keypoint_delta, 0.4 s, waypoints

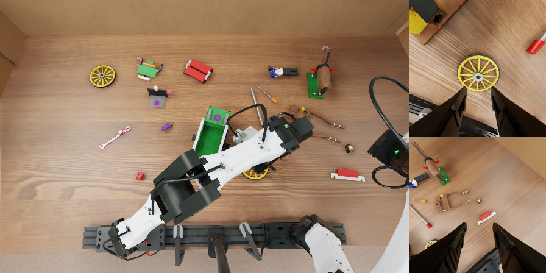R 444 554 156, 33 85 41, 78 0 -63, 47. L 166 725 165, 0 100 1, 78 0 62, 42. Camera 791, 0 95 32, 100 0 0

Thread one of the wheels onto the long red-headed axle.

R500500500496500503503500497 L500524500507500497495499497
